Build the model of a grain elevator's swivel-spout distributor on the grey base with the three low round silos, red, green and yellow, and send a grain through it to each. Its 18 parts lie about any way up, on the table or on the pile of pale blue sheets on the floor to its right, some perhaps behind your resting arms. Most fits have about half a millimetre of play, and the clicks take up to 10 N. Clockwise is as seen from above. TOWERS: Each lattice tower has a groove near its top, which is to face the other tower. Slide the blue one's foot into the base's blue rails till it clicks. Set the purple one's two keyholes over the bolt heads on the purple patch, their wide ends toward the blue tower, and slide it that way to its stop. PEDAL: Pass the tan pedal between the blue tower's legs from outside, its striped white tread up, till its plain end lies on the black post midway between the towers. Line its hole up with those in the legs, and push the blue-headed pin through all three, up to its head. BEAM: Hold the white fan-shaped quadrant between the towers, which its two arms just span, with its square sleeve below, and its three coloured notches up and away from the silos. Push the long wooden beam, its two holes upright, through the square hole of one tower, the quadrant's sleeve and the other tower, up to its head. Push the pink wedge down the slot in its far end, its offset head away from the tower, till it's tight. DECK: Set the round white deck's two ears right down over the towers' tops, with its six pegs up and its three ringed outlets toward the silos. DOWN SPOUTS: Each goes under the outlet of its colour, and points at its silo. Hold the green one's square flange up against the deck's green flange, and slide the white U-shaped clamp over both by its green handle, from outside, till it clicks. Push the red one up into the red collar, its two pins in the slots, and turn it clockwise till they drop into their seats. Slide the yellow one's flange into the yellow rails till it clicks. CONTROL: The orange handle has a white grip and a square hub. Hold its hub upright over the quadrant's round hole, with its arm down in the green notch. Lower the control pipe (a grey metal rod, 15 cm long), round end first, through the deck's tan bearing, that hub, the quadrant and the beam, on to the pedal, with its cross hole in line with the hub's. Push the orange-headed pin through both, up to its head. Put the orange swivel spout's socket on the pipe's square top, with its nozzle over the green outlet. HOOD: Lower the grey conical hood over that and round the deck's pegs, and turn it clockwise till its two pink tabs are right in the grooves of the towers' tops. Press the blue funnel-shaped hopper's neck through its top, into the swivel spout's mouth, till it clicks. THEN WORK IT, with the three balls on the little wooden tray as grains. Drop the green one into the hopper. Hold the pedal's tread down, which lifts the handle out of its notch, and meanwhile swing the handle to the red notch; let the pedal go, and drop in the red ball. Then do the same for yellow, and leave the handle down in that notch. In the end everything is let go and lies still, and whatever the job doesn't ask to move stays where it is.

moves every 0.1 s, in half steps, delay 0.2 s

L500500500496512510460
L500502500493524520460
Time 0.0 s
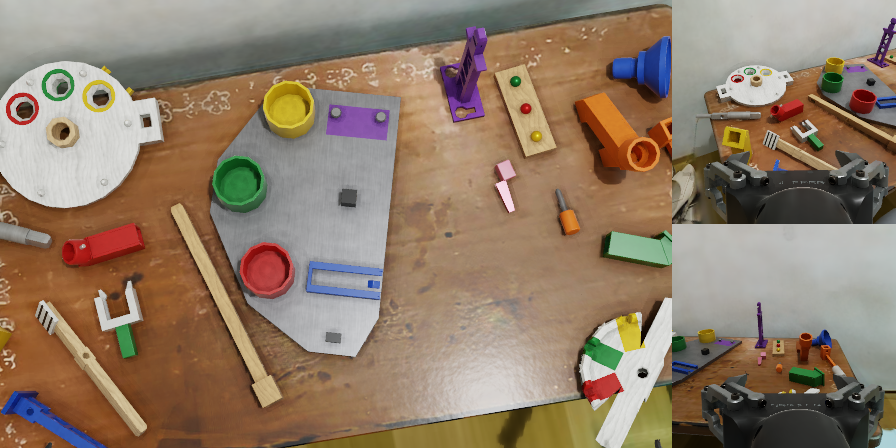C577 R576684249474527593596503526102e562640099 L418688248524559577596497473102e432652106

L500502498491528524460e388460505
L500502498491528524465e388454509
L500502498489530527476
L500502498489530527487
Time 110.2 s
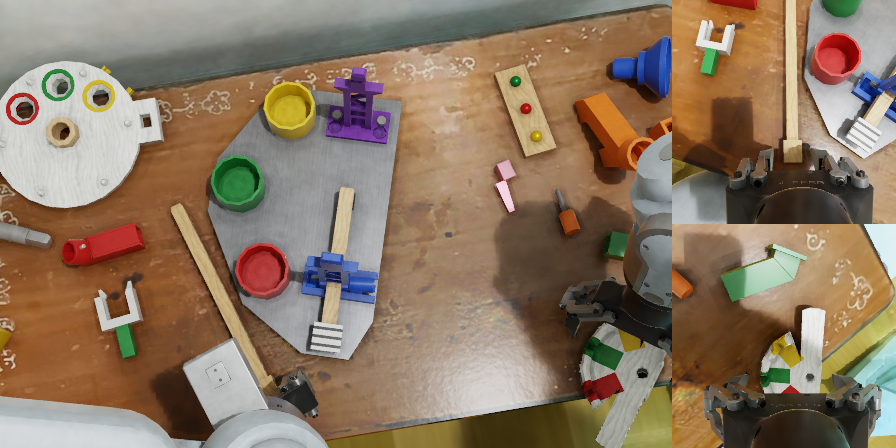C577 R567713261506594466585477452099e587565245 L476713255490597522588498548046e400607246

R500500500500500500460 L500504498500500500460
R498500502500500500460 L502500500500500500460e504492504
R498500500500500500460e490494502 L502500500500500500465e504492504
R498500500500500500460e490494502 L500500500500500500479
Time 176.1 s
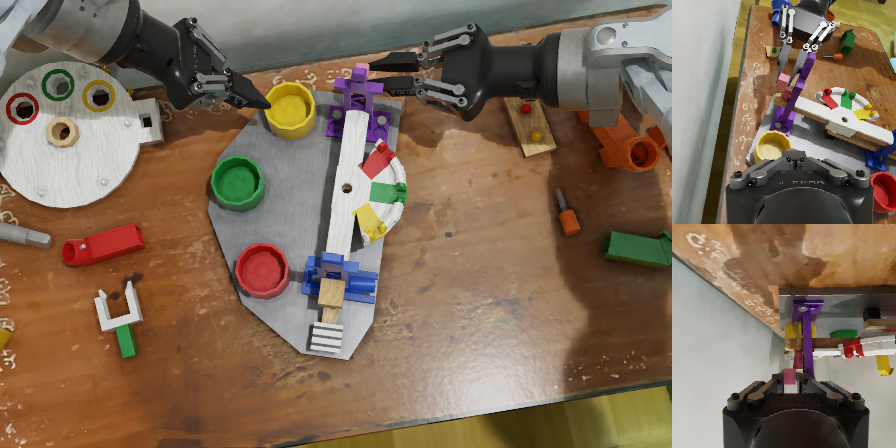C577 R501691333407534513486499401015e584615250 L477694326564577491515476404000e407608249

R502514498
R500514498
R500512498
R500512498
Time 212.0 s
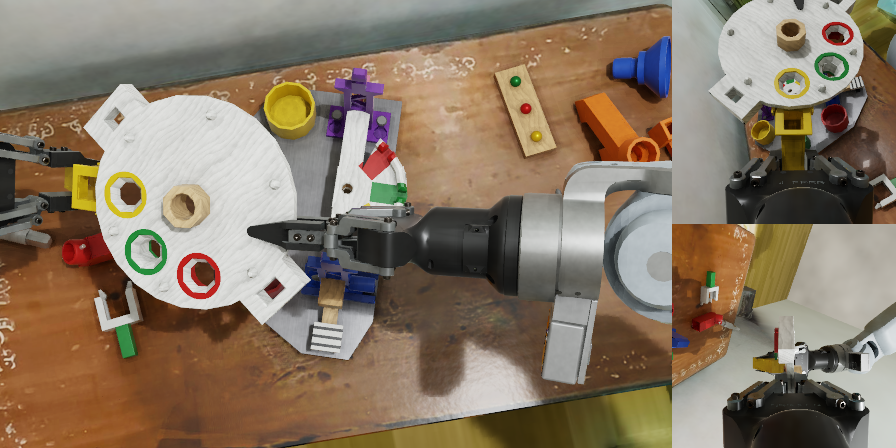C577 R480648283403521511476410463008e620605222 L445668299566571524490540409025e369572205

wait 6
L506498500
L510498498
L514498497
L514498497
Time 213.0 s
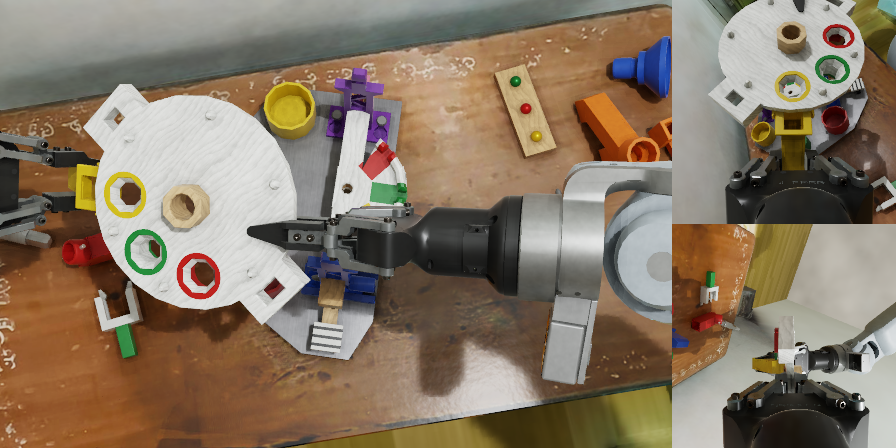C577 R479648283403521511477410463008e620605222 L446668299566571524490540409025e369572206

L514498497
L512498497
L512498497
L512498497
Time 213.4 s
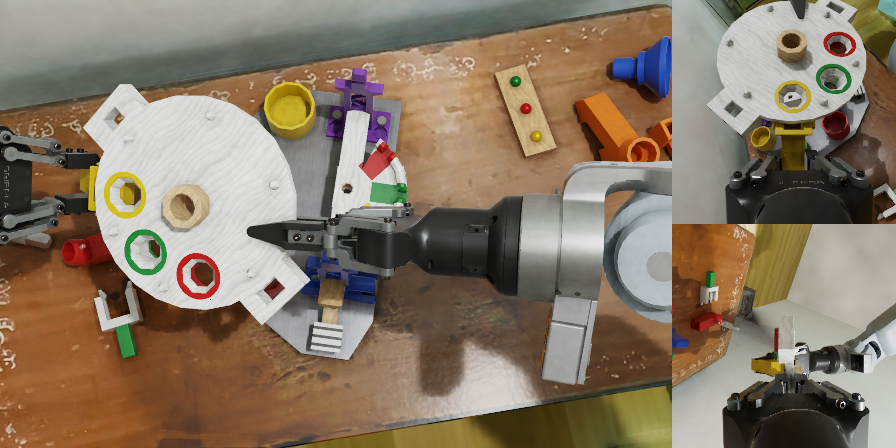C577 R479648283403521511477410463008e620605222 L449667299566571524490540409025e370571206

L512496497
L512496497
L508498498
L508498498e496508498
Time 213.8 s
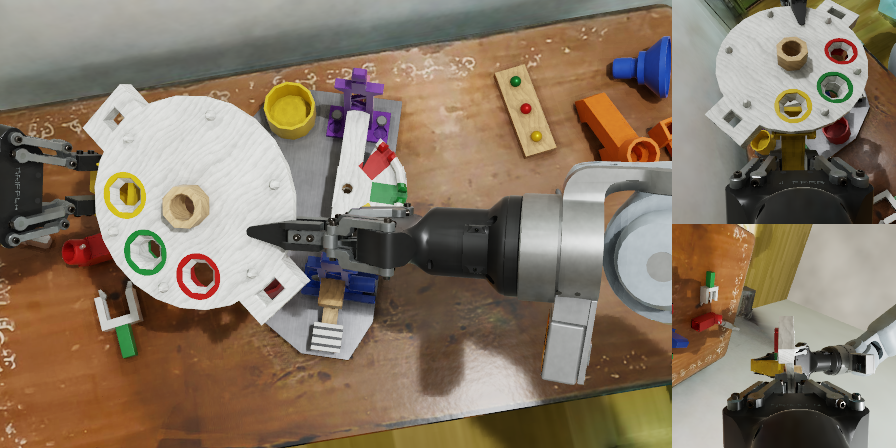C577 R479648283403521511477410463008e620605222 L451667298566571524490540409025e370571206

L510498498
L508500498
R500502500 L504500498
R500502498 L504500498
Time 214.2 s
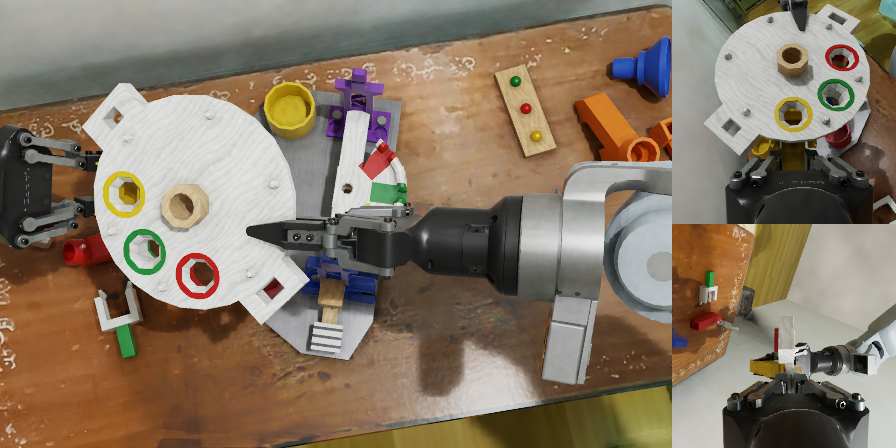C577 R479647283403521511477410463008e620605222 L453666298566571524490540409025e370571206

R498502498 L506500498
L506500498
L506500498
L506498498
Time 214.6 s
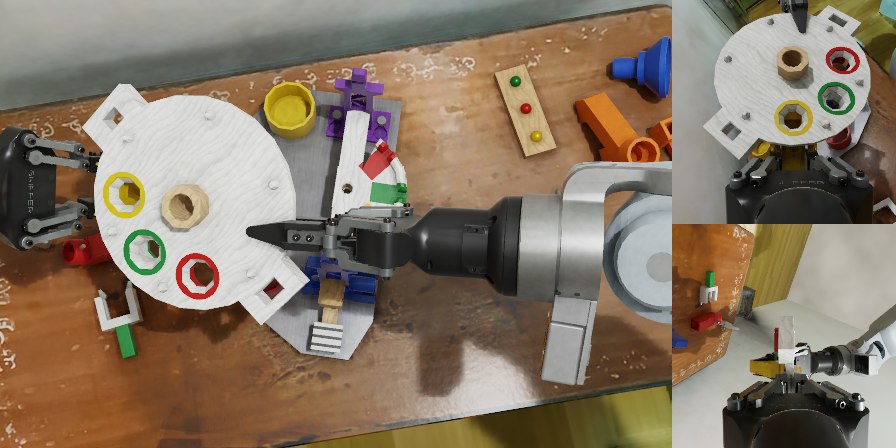C577 R479648283403521511477410463008e620605222 L454666298566571524490540409025e370571206

L506498498
L506498498
L506498498
L506498498
L506498498
L506498498
L506498498
L506498498
L506498498
L506498498
L506498498
L504498498
L502498500
L502498500500500500514
L502498498500500500513
L502500498500500500511
hold
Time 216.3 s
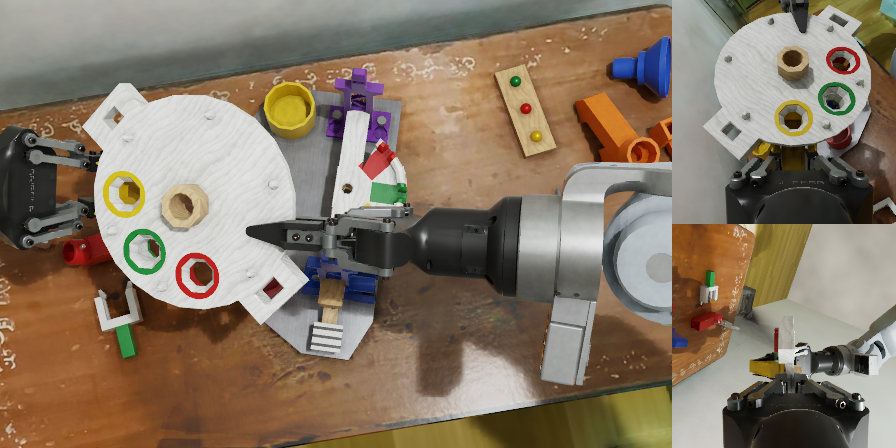C577 R479648283403521511477410463008e620605222 L454666298566572524490540409029e370571206

L496502502
L496502502
L496502502
L496500502
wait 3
R527492517494514502492 L480482493
R552486532486528505492 L463462488
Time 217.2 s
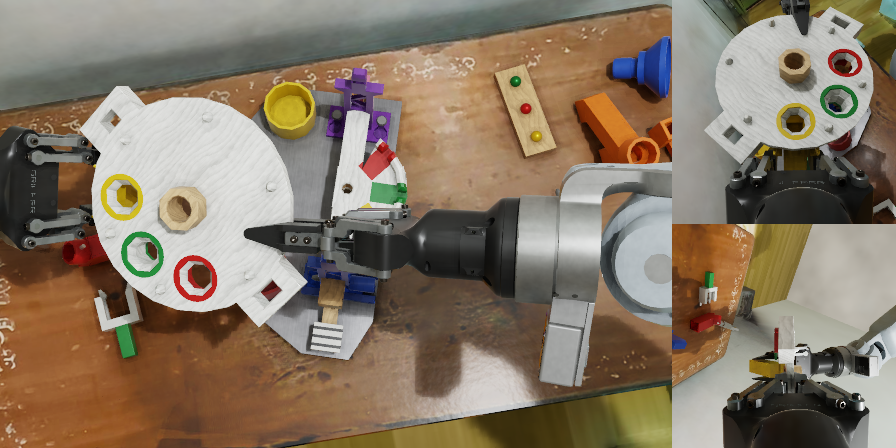C577 R479648282403521511477410463008e621605221 L454666298566572524490540409036e370571205

R541490524490520502492 L472468491
R541488526494520500492 L480488493498498502500
R549482528490524502492 L480496493496496506500
R549480528492522502492 L482496495496496506500
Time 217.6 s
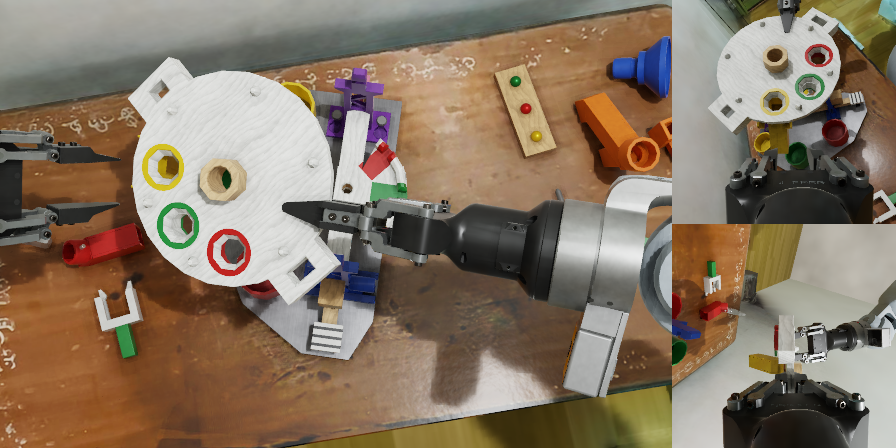C577 R487646288405521523474407474008e625604215 L449661296565572524490540409036e367571201

R547480526492520502492 L492518500493492512514
R552478532488524505492e520502455 L496544506487486519514
R549480530490522504492e516504459 L502544502487488517511e516494533
R549480528490522504492 L500546500487488517500e516498535
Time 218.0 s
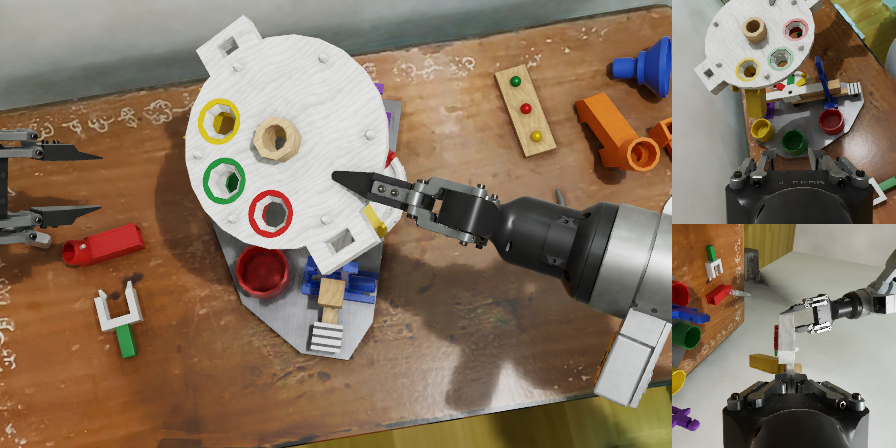C577 R497644294410521537472405486008e629602208 L446663297558577525493535407044e368570201

R554482531488526503492 L500550504485486521500
R543484526492520502492 L504538504489490517500
R539480522492522502492 L500540502489488519500
R547480528486530503492 L494552502485482523500
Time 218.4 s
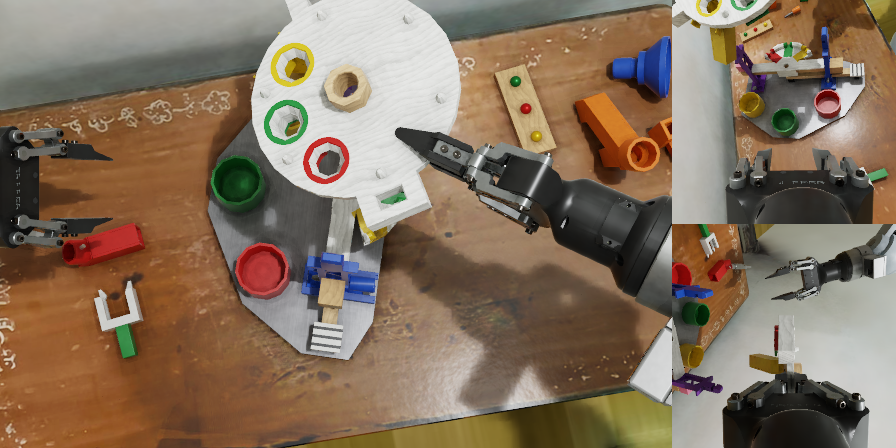C577 R508642301417523550473404499008e632602200 L445672298545587522499525403050e373567209

R543478524486534505492 L498556500481480527500e543494564
R531480517486532505492 L494554500481480527500e547500566
R508488502492516502492 L498550500483482525500
R496486498 L496548498483482525500
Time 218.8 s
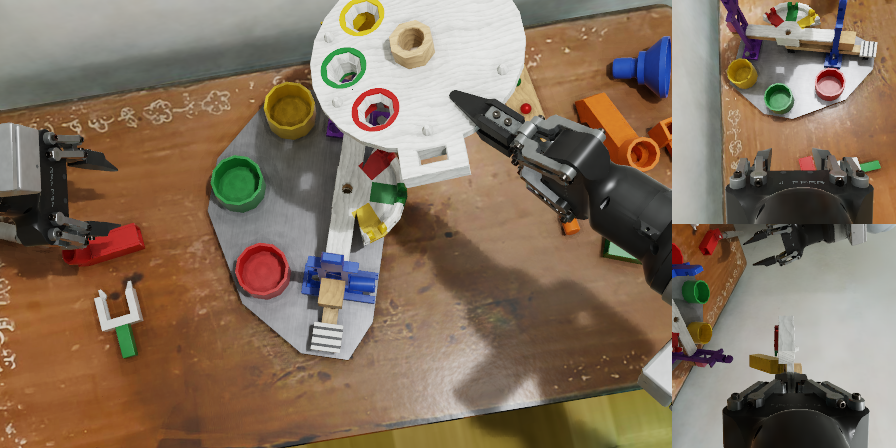C577 R518640306430528565477404516008e634600195 L443682298526595517509515401050e380564220

R496490498 L498530498489488515500
R498492500 L498524500491490514500
R498494500 L494526500491488516500e562478543
R498494500 L502526498491490514500e572472545
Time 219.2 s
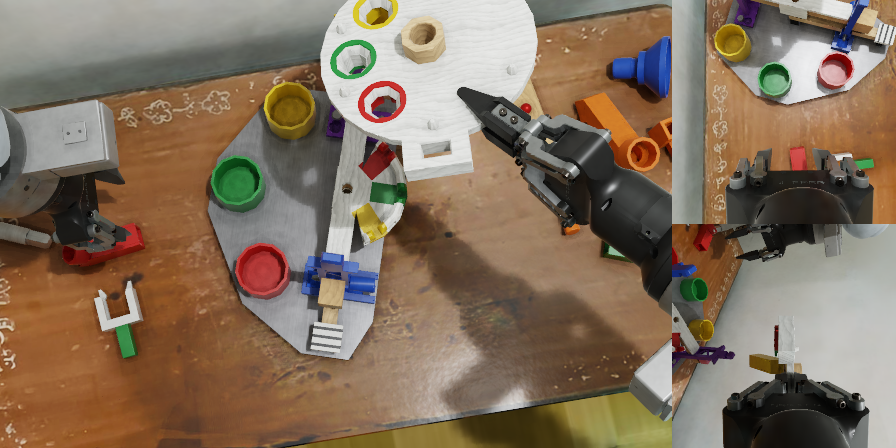C577 R519639306432529568478404519008e634600194 L442690298511599509518507402050e390564231

R498494500 L490516498495494512500
R498494500 L490512500494494510500
R498494500 L496514498494492510500
R498496500 L498516496494492508500e559480525
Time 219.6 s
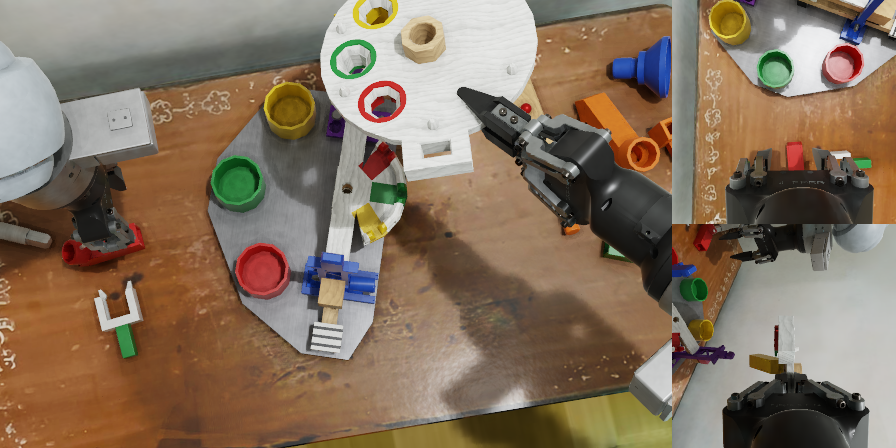C577 R519639306432529568478404519008e634600194 L442694297501600504524503403050e401560237

L500514496494494508500e567474525
L488510501495496512500
L490510500494494510500
L496508498496496506500e547488514
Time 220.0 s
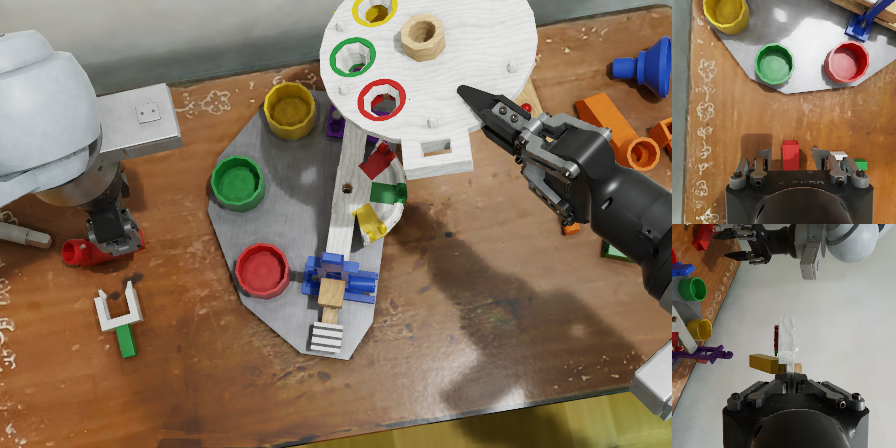C577 R519638307432528568478404518008e634600194 L442696297495600499529501404050e410558242

L498506498e538484508
L492500502
L496500500
hold
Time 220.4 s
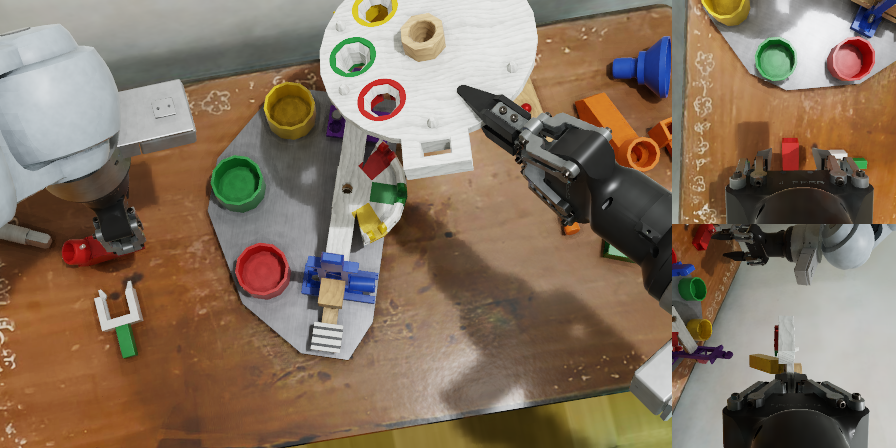C577 R519638307432528568478404518008e634600194 L442698296491600497531500405050e417557244

hold
L498526498
L496548498
L496556492
L496546496e531516519
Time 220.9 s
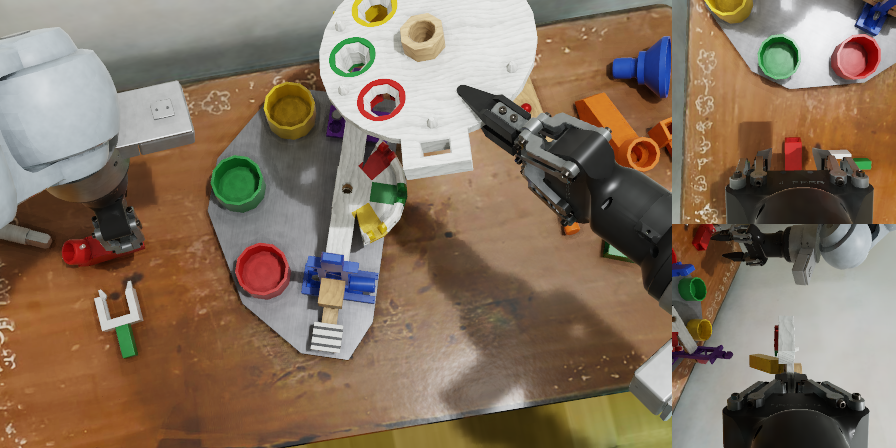C577 R519638307432528568478404518008e634600194 L441700297491600498531501405050e417558245

L496536498e537508516
L490528498
L492524498
L498514498
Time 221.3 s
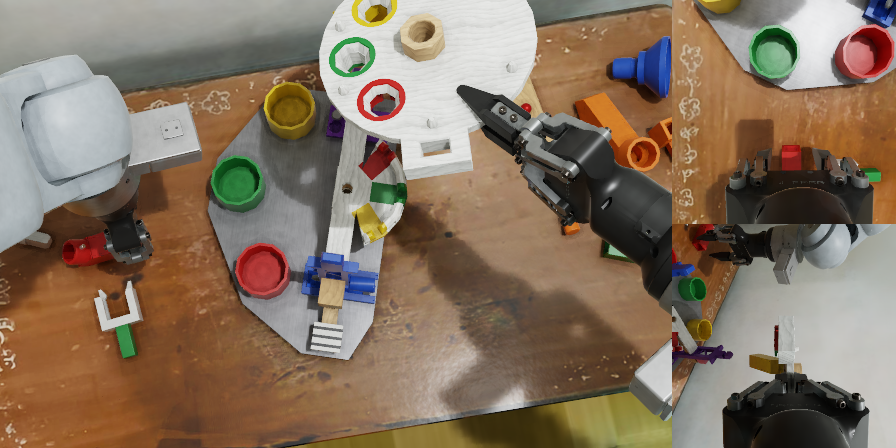C577 R519638307432528568478404518008e634600194 L441709296491600497531500405051e421562248

L498510500
L498512500e518502507
L498514498e518504507
L496512498
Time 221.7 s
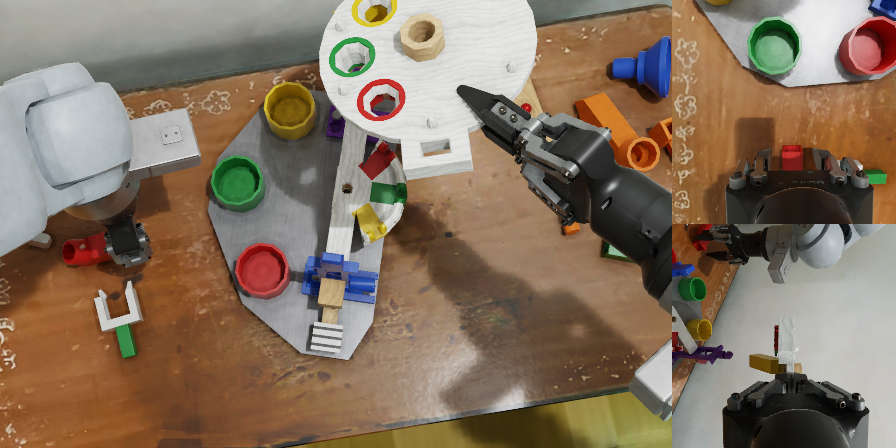C577 R519638307432528568478404518008e634600194 L440711296492600497531500405051e422564249

L496514500
L498514500
L498508500500500500460
L500504500500500500460
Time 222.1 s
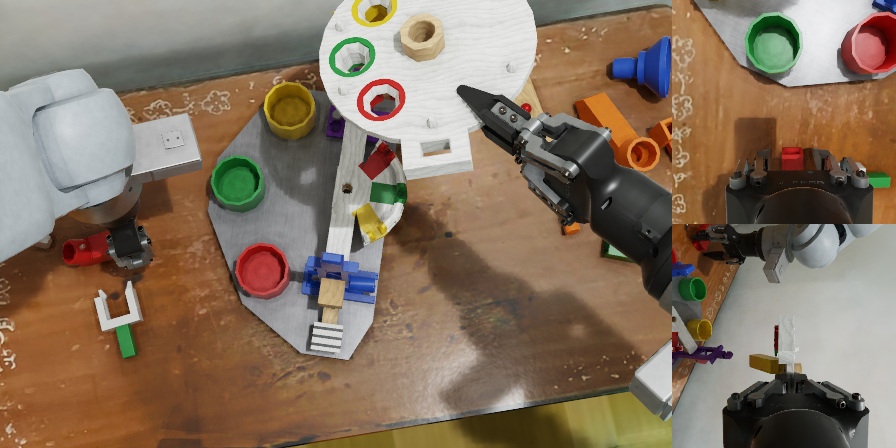C577 R519638307432528568478404518008e634600194 L440714296491600497531500405051e424564250

L500502500500500500460
L500502500500500500476
L500502500500500500476
L500502500500500500476
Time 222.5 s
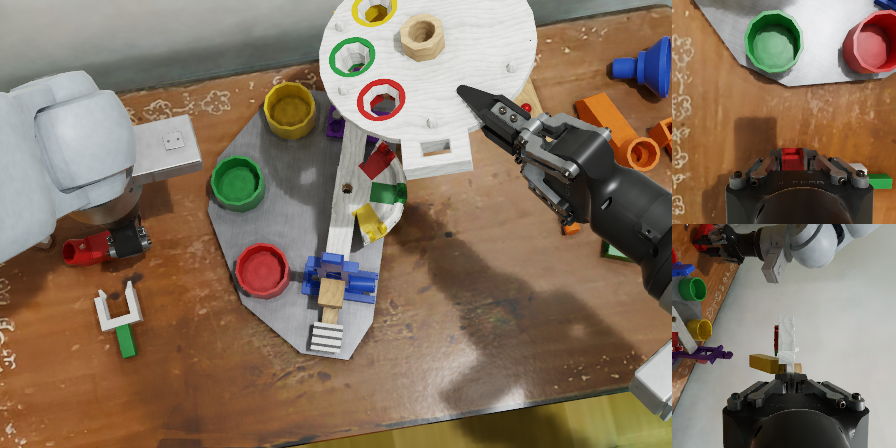C577 R519638307432528568478404518008e634600195 L440714296491600497531500405025e424565250

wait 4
R470498499500500496492 L500482498
R440496499500500492492 L500462498
R420490494502496490492 L500448500
R422492496502498492492 L496460502504508502490
R424492498502498492492 L494474502506518504490
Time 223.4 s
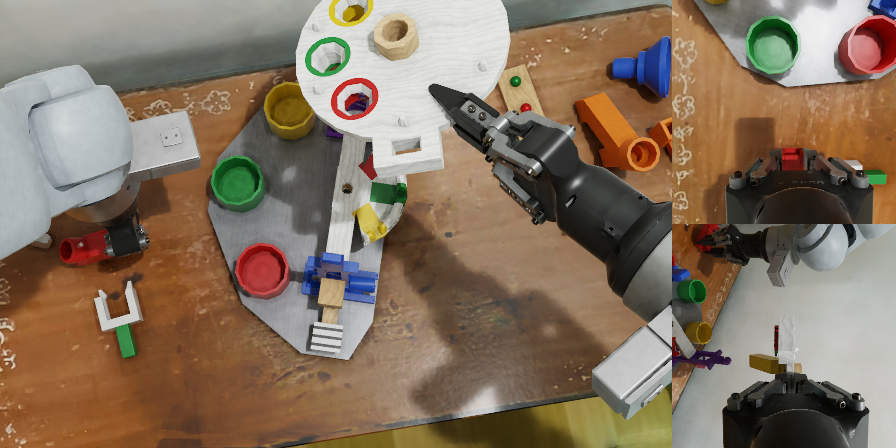C577 R512638307434531568474405519008e632600200 L440710296491600497531500405025e424562249

R422494496502498492492 L496482500506524502490
R422490498502500494492e459522570 L498482502508524502490
R422492498500500492492e455524570 L498480500510524504490
R422496496498498494492 L500480498508524504490
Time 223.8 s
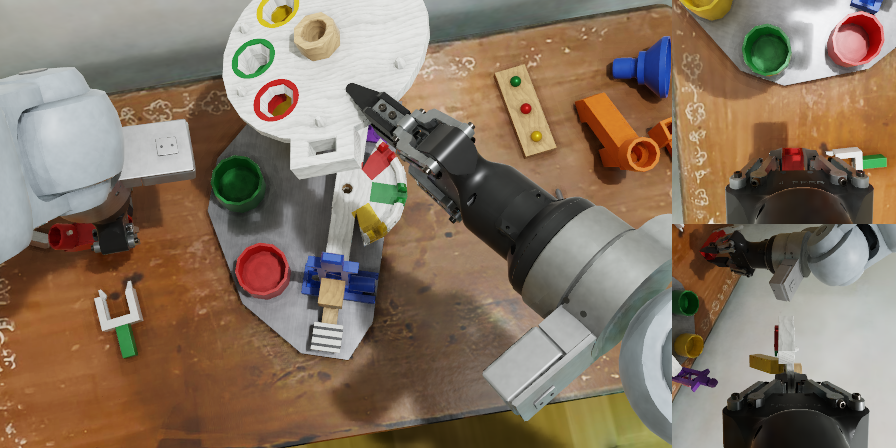C577 R497637307436535568469407518008e626602214 L439706297490599503518505402025e424557247

R454498498 L504476498510528504490e479478479
R488498503 L506472500512534503490e473476475
R506500508 L516468495512536501490
R504500506 L520464495512536501490
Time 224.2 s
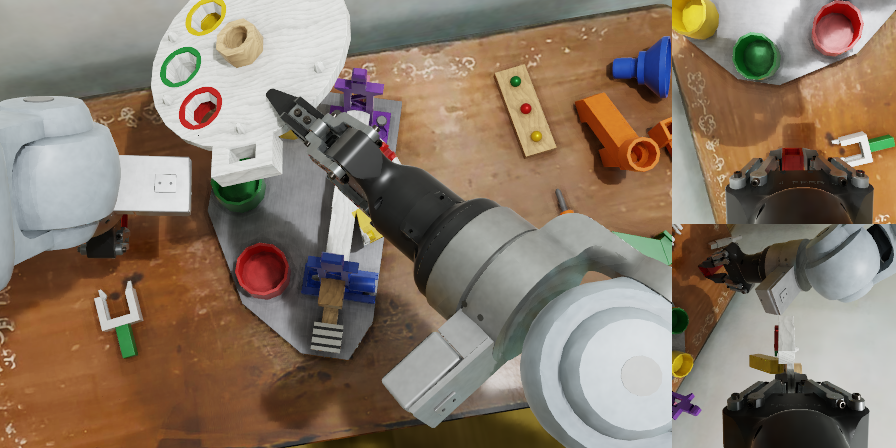C577 R485636305436537567465408518008e618604225 L439702298489598513498513401025e422552243

R504500506 L518464493514534503490
R504500506 L520464493514536503490e477474471
R504500504 L524464491512536503490e473478471
R504502504 L528462493512534501490
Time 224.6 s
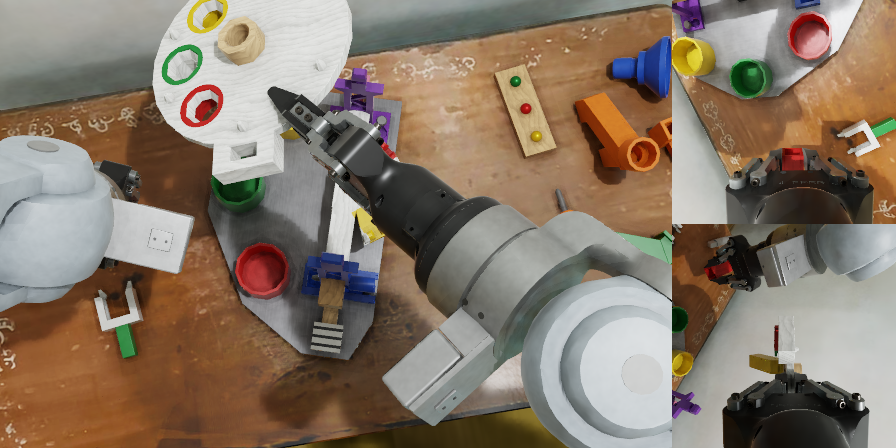C577 R485636306436537567465408518008e618604225 L443695298492596526472522407025e421546238

R502502504e498512500 L534460494512536503490
Re498512500 L530460493514536503490
L534462492514536503490e485476471
L531462488512536503490e481480471
